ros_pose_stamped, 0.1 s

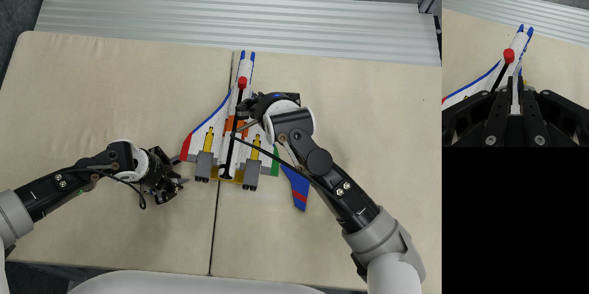R 542 -71 201, 65 22 -73, 31 -95 -1, 9. L 404 103 19, 12 -41 -91, 96 28 0, 26. Camera 98 -28 962, 39 3 -92, 8 -100 0
right_pose: {position: {x: 0.5423, y: -0.0714, z: 0.2009}, orientation: {x: -0.918, y: -0.145, z: -0.363, w: 0.064}}
right_gripper: {position: 0.0093}
left_pose: {position: {x: 0.4038, y: 0.1028, z: 0.0188}, orientation: {x: 0.585, y: 0.781, z: -0.131, w: 0.173}}
left_gripper: {position: 0.0260}

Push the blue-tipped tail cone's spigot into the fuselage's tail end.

right_pose: {position: {x: 0.5246, y: -0.1012, z: 0.1942}, orientation: {x: -0.937, y: -0.125, z: -0.322, w: 0.054}}
right_gripper: {position: 0.0504}
left_pose: {position: {x: 0.4027, y: 0.1018, z: 0.0188}, orientation: {x: 0.587, y: 0.780, z: -0.130, w: 0.172}}
left_gripper: {position: 0.0000}
